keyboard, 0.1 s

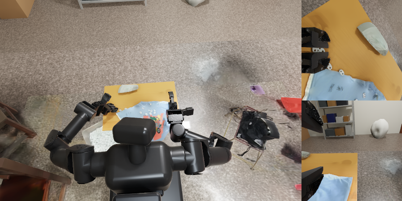R 122 1165 656, -6 48 88, 3 88 -48, 82. L -299 1304 646, 39 80 46, 76 1 -65, 10. Camera 1318, -1 88 48, 100 1 0

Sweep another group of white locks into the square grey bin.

L> a6 s7 q4 x1
